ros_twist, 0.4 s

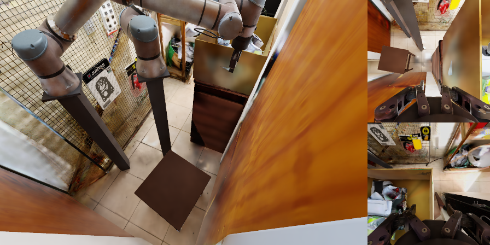R 340 -916 334, 7 8 -99, 74 -68 0, 88. L -151 -609 237, 3 0 -100, 74 -68 2, 44. Camera -752 -154 746, 55 -18 -81, -30 -95 0

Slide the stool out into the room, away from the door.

right_twist: {linear: {x: 0.000, y: 0.000, z: 0.000}, angular: {x: 0.00, y: 0.00, z: 0.00}}
right_gripper: {position: 0.088}
left_twist: {linear: {x: -0.167, y: 0.122, z: -0.235}, angular: {x: -0.01, y: -0.09, z: 0.02}}
left_gripper: {position: 0.043}
